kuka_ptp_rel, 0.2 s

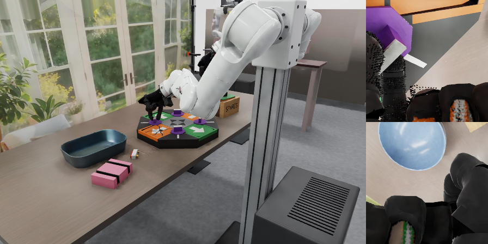R joints -64 -27 63 -98 -39 -25 43, 475 -318 201, -24 12 -96, -95 -23 20, 0, tips 6 -151 185, 8 -140 174, 0 -131 118, 8 -123 102, 20 -127 101. L joints 57 -89 -43 -70 102 35 -65, 526 46 65, -12 -7 -99, 85 50 -14, 11, tips -21 150 187, -8 156 177, -19 132 96, -3 134 89, 8 132 78. Camera -325 938 550, 56 -73 -38, -79 -61 0

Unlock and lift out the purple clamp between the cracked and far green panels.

L: PTP_REL {A1 1.22, A2 3.68, A3 0.18, A4 -4.11, A5 -4.55, A6 -7.31, A7 4.80}
L: GRIP(0.0)
